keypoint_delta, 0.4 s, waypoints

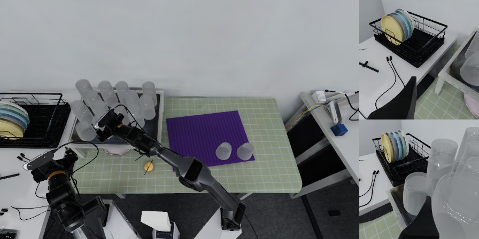R -327 784 455, -79 38 48, 52 0 86, 68. L -457 743 279, -53 46 71, 80 0 60, 91. Camera 1084, 2 86 52, 100 -2 0

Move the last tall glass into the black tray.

R491525508512503517490503481 L500500500503500503496500497
